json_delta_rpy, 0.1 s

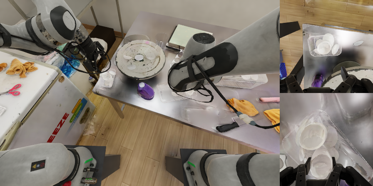R 405 -209 50, 1 0 -100, -88 48 -1, 54. L 473 211 158, -5 -27 -96, 98 -18 0, 89. Camera 52 -16 688, 44 3 -90, 3 -100 -2

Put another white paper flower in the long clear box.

{"right": {"rotation": {"roll": -0.1, "pitch": 0.1, "yaw": 0.1}, "grip": 0.21}, "left": {"grip": 1.00}}
